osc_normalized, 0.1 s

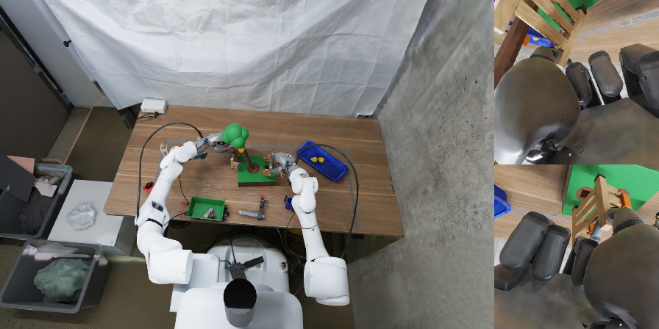R 539 -70 172, 6 40 -92, -99 15 0, 10, tips -25 -156 231, -23 -173 231, -7 -141 131, 15 -145 126, 32 -145 125. L 644 102 165, -7 -73 -68, 99 -10 1, 10, tips -44 152 234, -44 168 234, -17 134 146, 1 139 144, 16 149 121. Camera -128 5 1299, 51 3 -86, 8 -100 2

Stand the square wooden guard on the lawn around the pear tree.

[0.006, 0.016, -0.031, 0.004, 0.003, -0.007, 1.00, 0.000, 0.000, 0.000, 0.000, 0.000, 0.000, 0.000, 0.000, 0.000, 0.000, 0.000, 0.000, 0.000, 0.000, 0.000, 0.000, 0.000, 0.000, 0.000, 0.000, 0.000, 1.00, 0.000, 0.000, 0.000, 0.000, 0.000, 0.000, 0.000, 0.000, 0.000, 0.000, 0.000, 0.000, 0.000, 0.000, 0.000]
